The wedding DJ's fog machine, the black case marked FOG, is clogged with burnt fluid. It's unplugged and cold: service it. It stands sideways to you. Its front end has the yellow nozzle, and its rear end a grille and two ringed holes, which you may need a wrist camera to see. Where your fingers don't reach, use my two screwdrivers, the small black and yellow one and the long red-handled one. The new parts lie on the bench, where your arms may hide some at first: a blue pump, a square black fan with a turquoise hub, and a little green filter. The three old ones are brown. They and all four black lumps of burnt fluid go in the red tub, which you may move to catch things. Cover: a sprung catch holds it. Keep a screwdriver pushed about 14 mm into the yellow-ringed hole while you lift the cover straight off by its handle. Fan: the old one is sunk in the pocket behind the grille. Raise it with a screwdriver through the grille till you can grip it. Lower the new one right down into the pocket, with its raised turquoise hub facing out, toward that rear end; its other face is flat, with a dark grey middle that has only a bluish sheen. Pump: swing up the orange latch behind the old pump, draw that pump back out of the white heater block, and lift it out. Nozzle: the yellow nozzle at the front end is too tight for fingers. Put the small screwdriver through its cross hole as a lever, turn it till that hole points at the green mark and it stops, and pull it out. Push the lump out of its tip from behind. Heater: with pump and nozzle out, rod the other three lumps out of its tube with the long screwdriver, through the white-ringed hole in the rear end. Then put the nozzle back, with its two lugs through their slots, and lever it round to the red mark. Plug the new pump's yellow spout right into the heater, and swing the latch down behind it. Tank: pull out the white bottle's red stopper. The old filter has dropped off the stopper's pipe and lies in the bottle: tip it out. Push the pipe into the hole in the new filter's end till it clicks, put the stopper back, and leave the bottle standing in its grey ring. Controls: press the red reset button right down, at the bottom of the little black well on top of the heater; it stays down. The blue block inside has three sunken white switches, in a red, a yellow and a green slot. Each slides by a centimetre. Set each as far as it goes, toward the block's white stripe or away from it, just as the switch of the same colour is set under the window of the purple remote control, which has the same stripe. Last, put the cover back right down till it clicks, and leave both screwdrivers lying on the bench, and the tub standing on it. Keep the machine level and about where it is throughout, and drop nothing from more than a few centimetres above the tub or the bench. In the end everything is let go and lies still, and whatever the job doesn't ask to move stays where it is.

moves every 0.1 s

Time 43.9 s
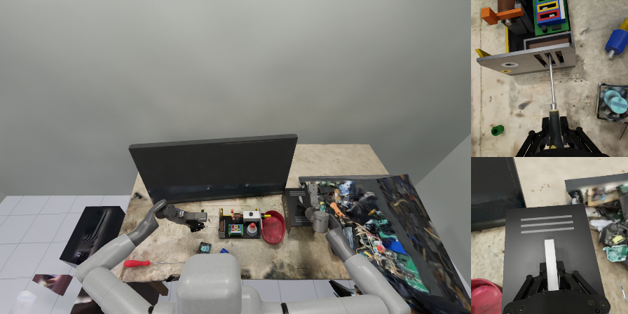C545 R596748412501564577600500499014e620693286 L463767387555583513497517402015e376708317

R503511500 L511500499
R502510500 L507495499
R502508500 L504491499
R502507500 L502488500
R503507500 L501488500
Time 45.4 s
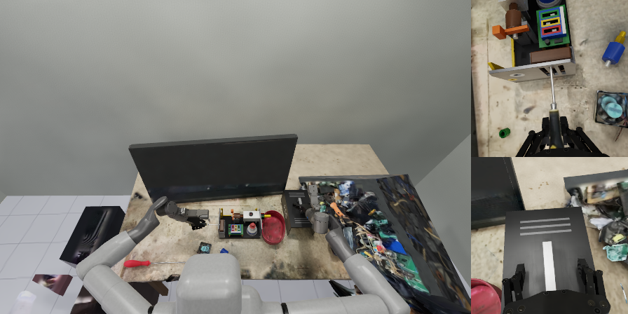C545 R597751413501564577600499499072e620693286 L466761387555583513497517402015e377707319

R499493500 Le500494501
R499494499 Le500494501
R499495499 L499501501
R499495499
R499495500
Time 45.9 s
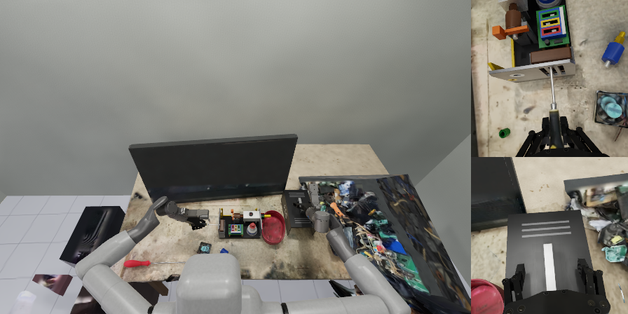C545 R597748413501564577600500500072e620693285 L466760387555583513497517402015e377705319

R500495500
R500496499
R500497499
R499496499
R499496500
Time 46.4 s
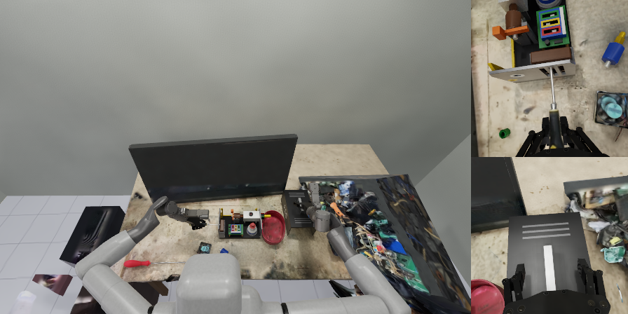C545 R597746413501564577600500499072e620692285 L466761387555583513497517402015e377705319

R499495500
R500496499
R500495499
R500496499
R499498500
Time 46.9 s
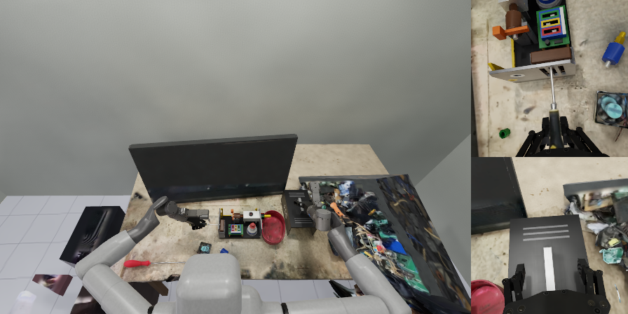C545 R597744413501564577600500499072e620692285 L466761387555583513497517402015e377705319

hold
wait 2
R484501496500494500500
R469503493499488500500
R469504492499487500500
R470504492499487499500
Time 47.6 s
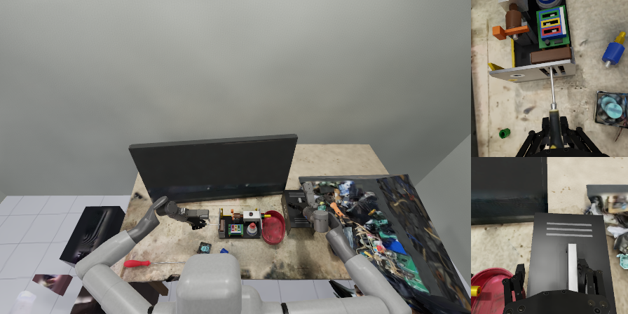C545 R587744411489564576599499515072e620692285 L466761387555583513497517402015e377705319

R467505490499486499500
R469504491499488500500
R468505492499487500500
R465505491499485499500
R469505491499487499500
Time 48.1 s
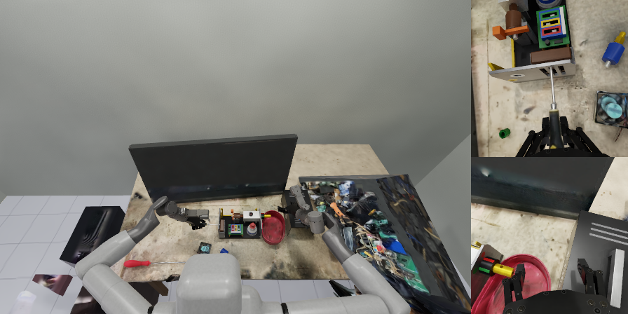C545 R570746407472565571593498538072e620692286 L466761387555583513497517402015e377705319

R469505491499488499500
R466505491499486499500
R467505491499487500500
R469505492499487500500
R466505491499486499500
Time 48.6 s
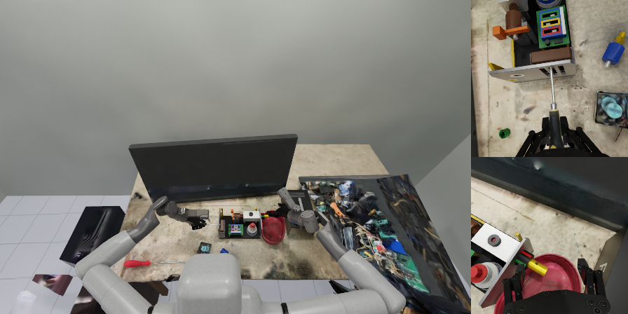C545 R554748402458566562581498558072e620692291 L466761387555583513497517402015e377705319

R469504492499488499500
R469503492499487499500
R466503491499486499500
R471503494499488500500
R471504493499487500500
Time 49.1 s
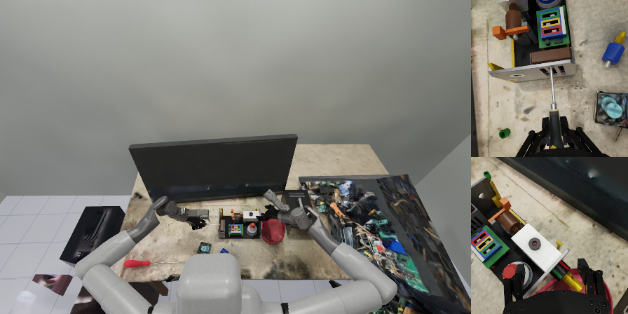C545 R538749398445568549565498576072e618692299 L466761387555583513497517402015e377705319

R468504493500486499500
R470503493500488499500
R470503493499488500500
R468503493499486499500
R471503493499487499500
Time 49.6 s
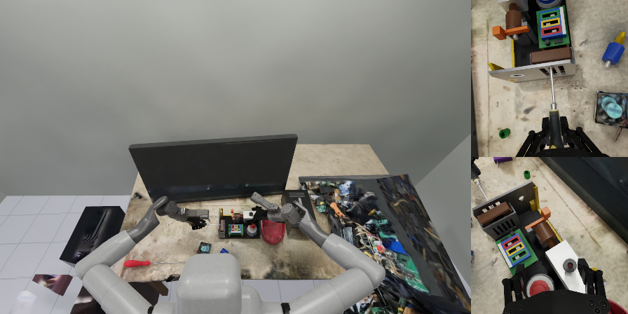C545 R522751394436569534545498589072e613692309 L466761387555583513497517402015e377705319

R470503493500488500500
R468504493500487499500
R470504492499487499500
R471504493499487499500
R471504494499487499500
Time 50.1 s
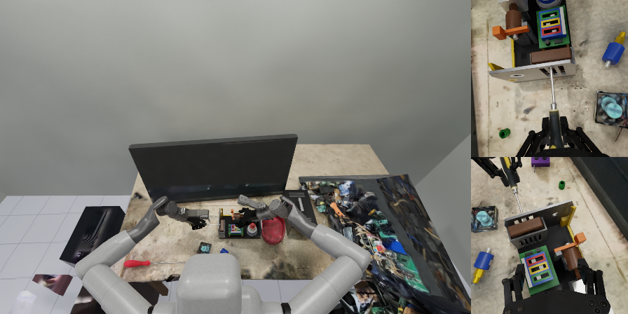C545 R506752389431570518523499597072e607692320 L466761387555583513497517402015e377705319

R472503494499488499500
R484502497500494500500e490505512
R488502498500495500500e492505509
R487503496499494500500
R485502497500494500500
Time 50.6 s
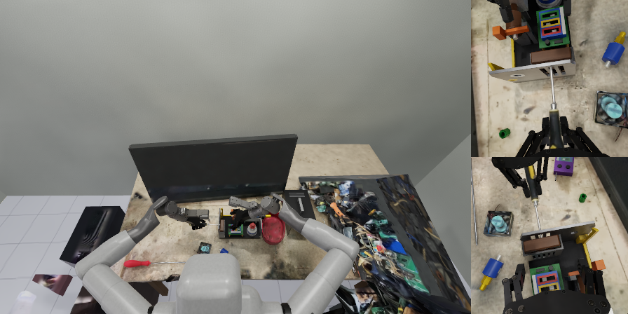C545 R497753387429570508510499599072e601693327 L466761387555583513497517402015e377705319

R489502498500495499500
R492502498499496499500
R494501499500497500500
R494501499500497500500
R494502498
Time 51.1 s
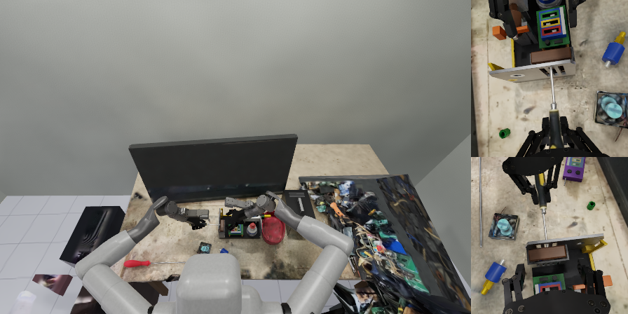C545 R492753386429570503504499600072e598693330 L466761387555583513497517402015e377705319

R494502499500497499500
R496502499
R498501500
hold
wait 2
R498505501
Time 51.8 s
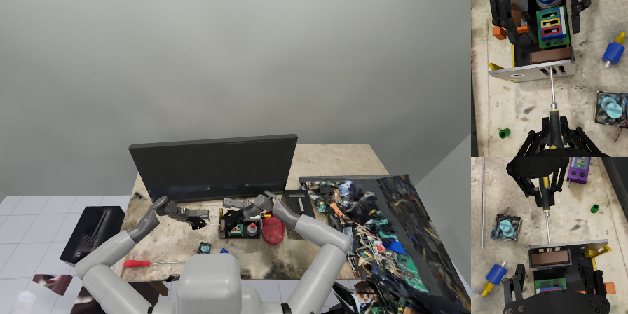C545 R491754386429571501501499600072e596693332 L466761387555583513497517402015e377705319

R496510501
R495513499
R495513499
R495512500
R494512500
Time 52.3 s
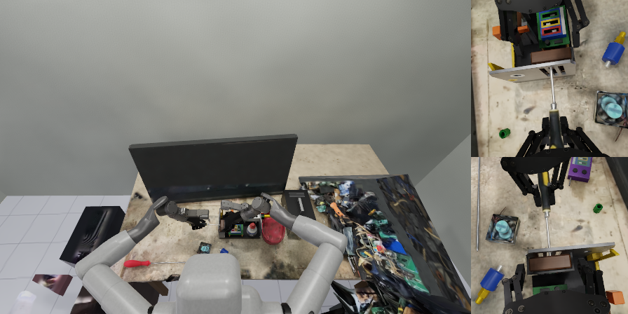C545 R488759386430571502501499600072e594695334 L466761387555583513497517402015e377705319

R494511500
R493510499
R496506500500500500460
R499503500500500500460
R501501501500500500460
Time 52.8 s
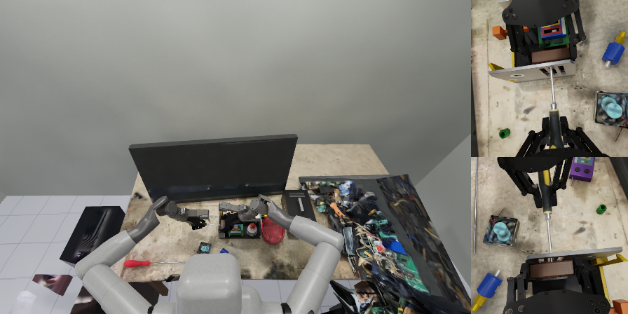C545 R486762386429571501501499600061e593696335 L466761387555583513497517402015e377705319

R501501500500500500460
R501499500500500500460 L494500500
R501497500 L489501500
R501497500 L486501500
R500497500 L486501500
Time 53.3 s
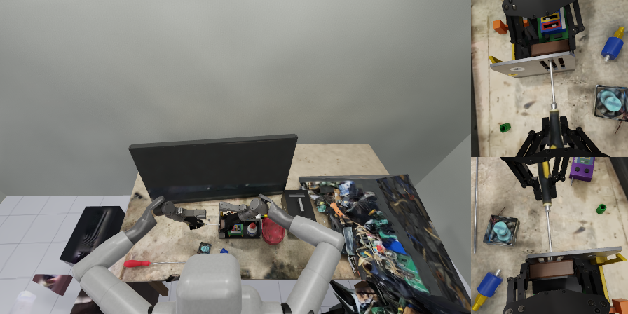C545 R486761386430571501501499600061e593696335 L462760387555582513497518402015e375704317

R500493500 L486501500
R500488500 L487500500
R499485500 L490496499
R499485500 L492493500e497491498
R500485500 L495489500e498490499
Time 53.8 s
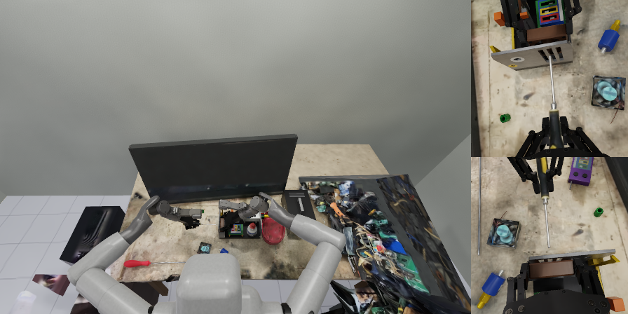C545 R486757386430571501501499600061e593694334 L457758387555583513497517402015e374702314

R500485500 L496488501
R500485500 L497488500
R499485500 L497487500
R499485500 L496486500
R500485500 L496486500
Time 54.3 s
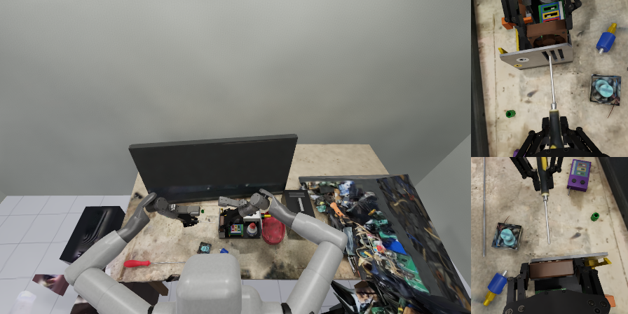C545 R486750386430571501501499600061e594691334 L456752387555583513497517402015e373700314

R500487500 L498492500
R499490499 L500497500
R499492499 L500499500e500493501
R499492499 Le500492500
R500493499 L498500501
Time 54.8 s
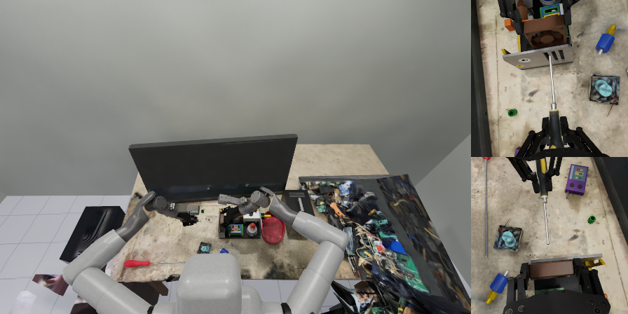C545 R486746386430571502501499600061e594690334 L456751387555583513497517402015e373698314

R500493499
R500494499
R499494499
R499494498
R499495498
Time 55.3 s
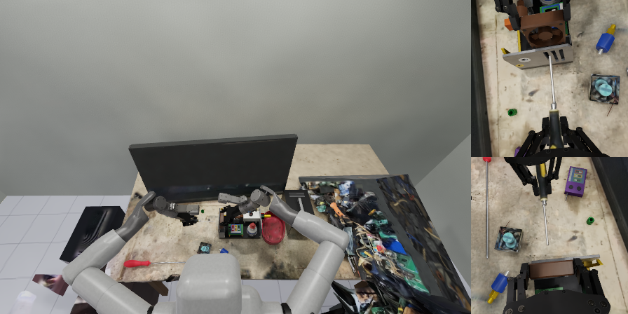C545 R486744386430571502502499600061e594689334 L456751387555583513497517402015e373698314

R499495498
R500494498
R500494499 Le500493500
R500494499 Le500492500
R500494499
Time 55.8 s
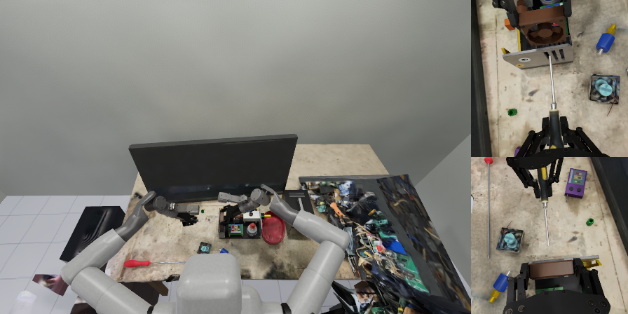C545 R486742386430571502501499600061e594688334 L456751387555583513497517402015e373696314

R499494499
R500496499
R500498499
R500498499
R499498499
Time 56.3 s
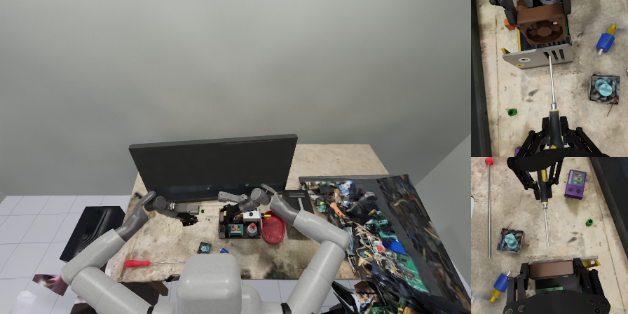C545 R486741386430571502501499600061e594688334 L456751387555583513497517402015e373696314

R499498499
hold
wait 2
R513493498499501497490
R527486498499503494490
R533482501500504493490
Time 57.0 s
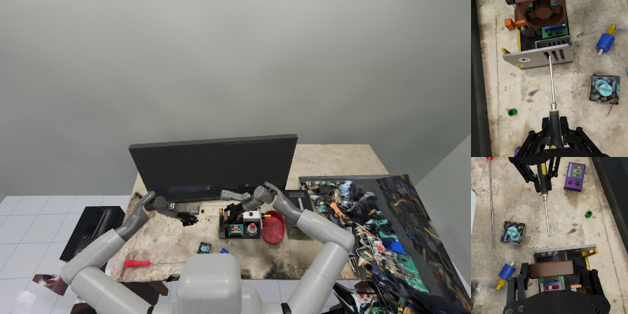C545 R491738385432574502503501600061e596685332 L456751387555583513497517402015e373696314

R533482499500503492490
R533482499500503492490
R532482500500503492490
R534486500499504492490
R535490499499504492490
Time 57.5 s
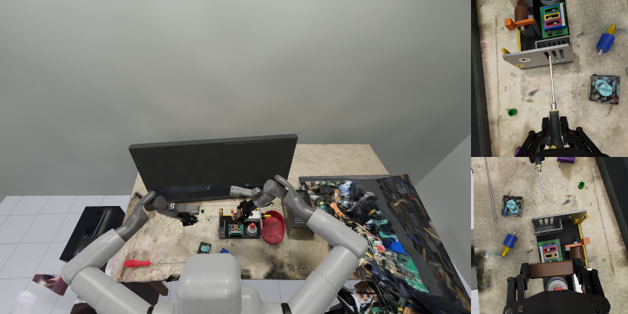C545 R509730384445583504509502600061e601677325 L456751387555583513497517402015e373696314

R530493500500503493490
R530499499500503493490
R534504498499504492490
R528505499499504494490
R526510499500503494490
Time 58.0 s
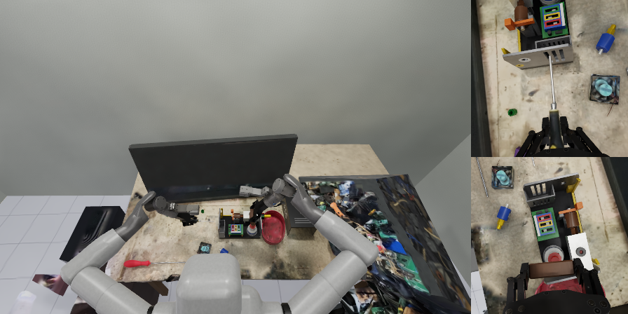C545 R524730383456590506515501599061e605674319 L456751387555583513497517402015e373696314

R530516498499503493490
R527515498499503494490e504493490
R525518498499502494490e503493491
R527522499499502493490
R527525498499503494490
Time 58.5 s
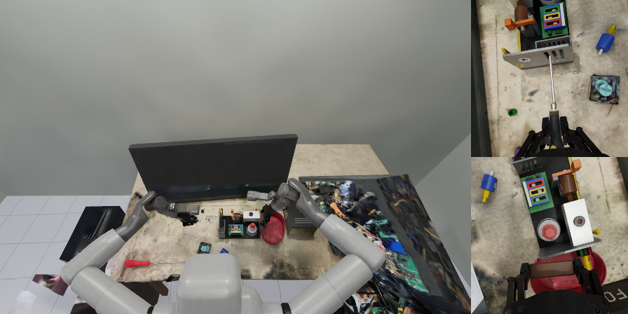C545 R538739383467594506520501598061e607673315 L456751387555583513497517402015e373696314

R526526497499503494490
R527528498499503494490
R524526498499502494490
R516517498499501496490e501497497
R512514498499501497490e500495498
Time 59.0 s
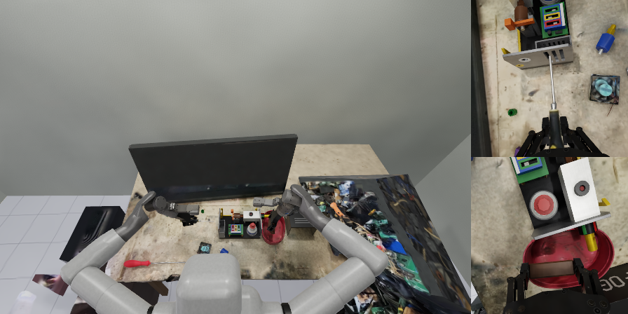C545 R548750382475597505523501597061e609674313 L456751387555583513497517402015e373696314

R514513500500501497490
R513513499500501497490
R511511499500501497490
R508510499
R507509499499501498490
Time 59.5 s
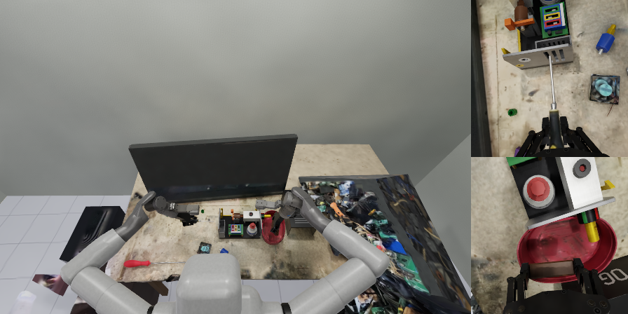C545 R554755381479598506525500597061e609674312 L456751387555583513497517402015e373696314

R507507499
R507506500
R507506501500501499490
R507507501e499497500
R505505501e499496500
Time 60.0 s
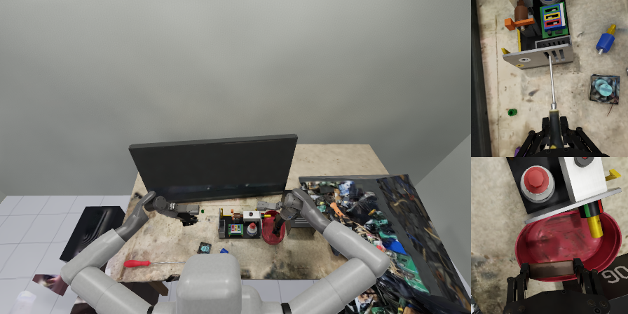C545 R556758381481598505526500597061e610675312 L456751387555583513497517402015e373696314

R503502501
R502501501
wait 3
R501512501
R501524501
R500530498
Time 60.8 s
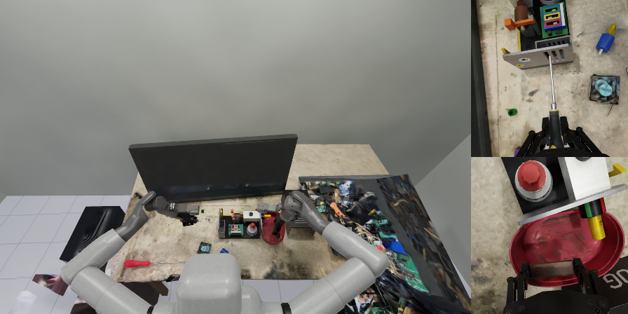C545 R557764382481598506526499597061e609676312 L456751387555583513497517402015e373696314

R500529498
R500523498
R500518498
R500509499499500499514
R500503499500500499513
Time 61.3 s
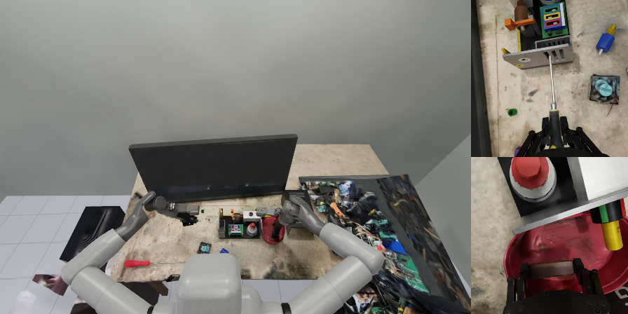C545 R556772381481598506526499597061e609678315 L456751387555583513497517402015e373696314

R500501499500500500511e501504499
hold
R500489498
R500476499
R500468501
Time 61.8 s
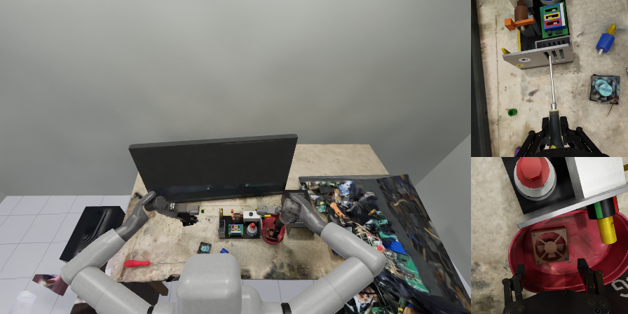C545 R557766381481598505526500597072e609677313 L456751387555583513497517402015e373696314

R499468501
R499480502
R499493502
hold
hold
L505499499506506502490
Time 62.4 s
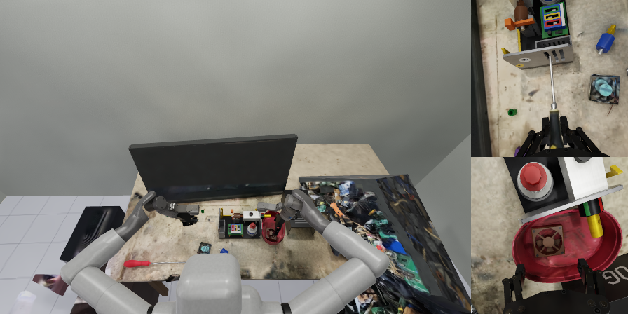C545 R557760381481598506526499597072e610675312 L456751388554583513495519402015e373696314

L509498499511512503490
L513497497513514502490
L512497498513514502490
L512498497513514503490
L512498498513514503490
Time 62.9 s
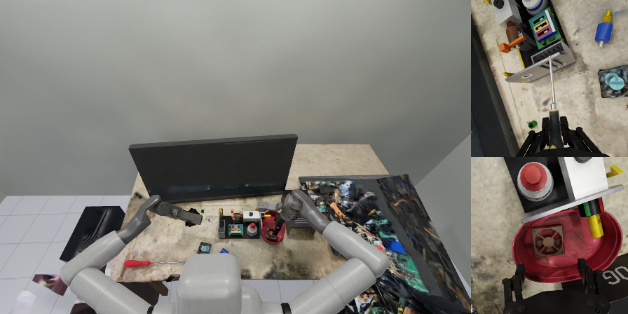C545 R556760381481598506526499597072e610675312 L461749387555581520471540413015e373695313

L513497497513514503490
L512497498513514502490
L512497497513515502490
L511498498513514503490
L513499497513514503490
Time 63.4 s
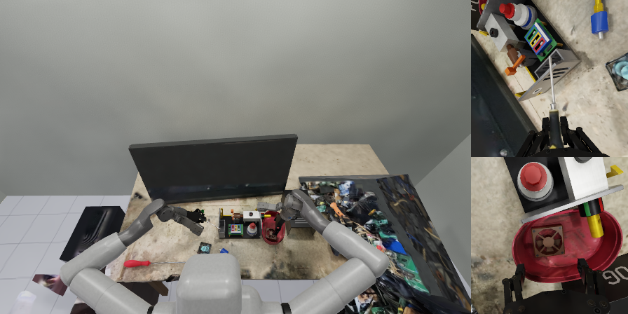C545 R556760381481598506526499597072e610675312 L467747387556579525451556433015e372695313

L513498497513514502490
L513498497513514502490
L512499497513514503490
L512499497513514503490
L513498496512514502490
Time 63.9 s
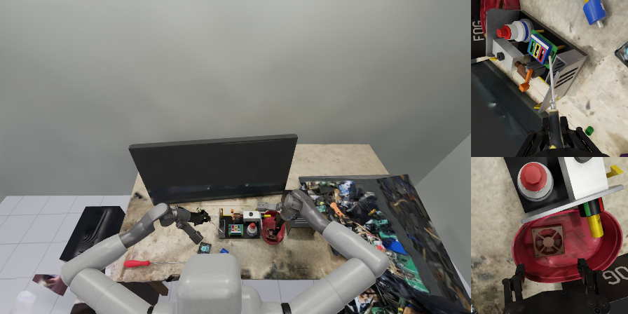C545 R556760381481598506526499597072e610675312 L473745387560574530434567467015e373696313

L514498496512514502490
L513499497513514503490
L513499497513515503490
L513499497513515503490
L513498497513514502490
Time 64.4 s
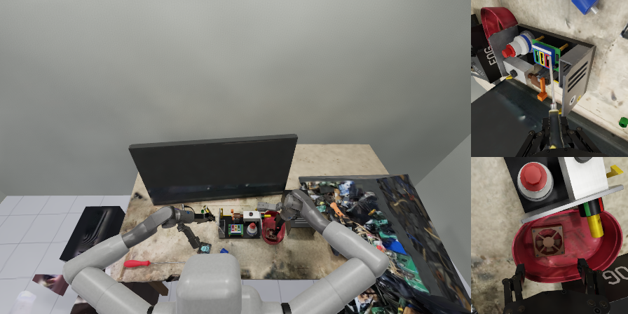C545 R556760381481598506526499597072e610675312 L479744386564570532426567502015e373696314

L513498496512514502490
L513499497512514503490
L513498498513514503490
L513497498513514502490
L513497498513514502490
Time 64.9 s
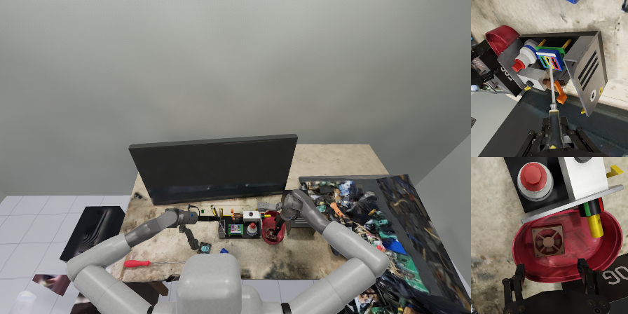C545 R556760381481598506526499597072e610675312 L485742385569566531428559537015e375697316

L513497498513514502490
L513497498513514502490
L513497499512514502490
L513497499512513502490
L513496499513513502490
